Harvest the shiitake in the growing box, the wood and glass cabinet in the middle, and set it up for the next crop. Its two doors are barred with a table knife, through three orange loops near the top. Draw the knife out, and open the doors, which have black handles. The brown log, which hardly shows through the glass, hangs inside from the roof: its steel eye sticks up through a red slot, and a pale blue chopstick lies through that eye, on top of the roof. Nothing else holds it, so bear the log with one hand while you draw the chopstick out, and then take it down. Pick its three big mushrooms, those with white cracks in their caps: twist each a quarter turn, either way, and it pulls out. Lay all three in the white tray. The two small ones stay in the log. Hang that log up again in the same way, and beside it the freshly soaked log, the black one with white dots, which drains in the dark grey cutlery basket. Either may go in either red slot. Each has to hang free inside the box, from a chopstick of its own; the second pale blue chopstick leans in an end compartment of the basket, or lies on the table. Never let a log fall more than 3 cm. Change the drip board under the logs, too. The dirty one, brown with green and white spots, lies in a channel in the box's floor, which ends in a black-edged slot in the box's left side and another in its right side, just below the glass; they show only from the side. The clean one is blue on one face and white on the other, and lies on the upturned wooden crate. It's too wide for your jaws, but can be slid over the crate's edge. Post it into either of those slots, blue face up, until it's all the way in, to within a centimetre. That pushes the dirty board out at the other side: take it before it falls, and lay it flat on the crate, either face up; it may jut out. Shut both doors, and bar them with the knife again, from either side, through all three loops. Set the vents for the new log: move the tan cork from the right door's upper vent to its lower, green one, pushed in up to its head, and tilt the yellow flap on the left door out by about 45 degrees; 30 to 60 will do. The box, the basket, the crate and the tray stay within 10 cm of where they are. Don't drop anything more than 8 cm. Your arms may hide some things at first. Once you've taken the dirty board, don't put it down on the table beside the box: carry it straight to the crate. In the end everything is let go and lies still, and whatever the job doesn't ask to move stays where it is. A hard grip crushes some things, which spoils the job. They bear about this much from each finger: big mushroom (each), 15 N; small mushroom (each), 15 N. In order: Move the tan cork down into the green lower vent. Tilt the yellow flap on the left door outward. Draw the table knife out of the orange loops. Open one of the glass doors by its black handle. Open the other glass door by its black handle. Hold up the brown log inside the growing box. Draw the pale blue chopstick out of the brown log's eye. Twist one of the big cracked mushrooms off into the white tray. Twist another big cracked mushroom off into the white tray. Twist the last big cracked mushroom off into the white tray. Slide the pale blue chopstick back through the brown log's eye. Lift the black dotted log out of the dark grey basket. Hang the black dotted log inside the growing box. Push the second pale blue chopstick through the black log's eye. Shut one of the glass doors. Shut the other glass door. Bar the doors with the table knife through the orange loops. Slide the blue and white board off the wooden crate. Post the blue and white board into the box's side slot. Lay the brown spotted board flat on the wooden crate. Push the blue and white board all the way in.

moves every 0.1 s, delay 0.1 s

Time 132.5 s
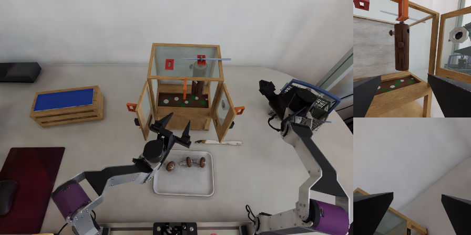C558 R590642376489527596572569489076 L505655346546497589589499454076

R520513496500506491500 L486510476497501503500
R526516496500508486500 L481511472497500503500
R521514496500506491500 L486510478497500502500
R520516496499506491500 L485510477498501502500
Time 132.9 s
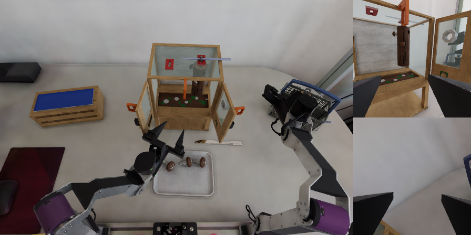C558 R598646374502526596581556483076 L499655337546498589589499454076

R526516496500508486500 L480510472498500503500
R520514497500506491500 L485511478497500503500
R520517496499506491500 L482510480497501503500
R526517495500507486500 L474510479498500503500
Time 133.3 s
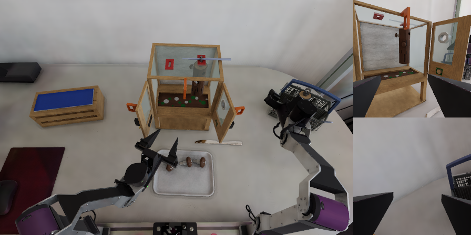C558 R606650373514524596587543477076 L494655329546497589589499454076

R520514496500506491500 L479510484498500503500
R520518496499506491500 L476510490497500503500
R526517496500508486500 L468509494497499503500
R520516496499506491500 L472510496498498503500
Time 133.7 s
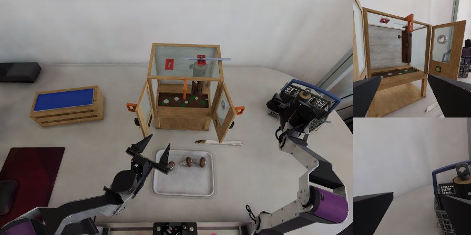C558 R614654372526519595591527470076 L486654323547497588588499453076

R520519495499506491500 L471510498498499502500
R526516495500508486500 L466511499497500503500
R521515496499506491500 L471510501497498503500
R520519496499506491500 L486509500497498502500
